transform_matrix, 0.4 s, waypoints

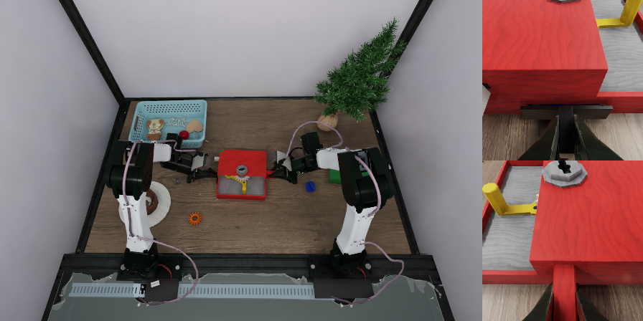R 327 -103 45, 4 83 -55, 100 -5 0, 14. L 340 122 26, -5 -87 -50, -100 6 0, 10. Camera -168 -8 952, 52 2 -85, 0 -100 -2
right matrix: 0.033 0.999 0.042 0.327 0.554 -0.054 0.831 -0.103 0.832 -0.004 -0.555 0.045; gripper: 0.014
left matrix: -0.028 -0.998 -0.048 0.340 -0.495 0.056 -0.867 0.122 0.868 0.000 -0.496 0.026; gripper: 0.010

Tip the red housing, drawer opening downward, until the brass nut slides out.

right matrix: 0.035 0.998 0.045 0.328 0.555 -0.056 0.830 -0.103 0.831 -0.004 -0.556 0.045; gripper: 0.000
left matrix: -0.030 -0.999 -0.041 0.341 -0.506 0.051 -0.861 0.126 0.862 -0.005 -0.507 0.024; gripper: 0.005
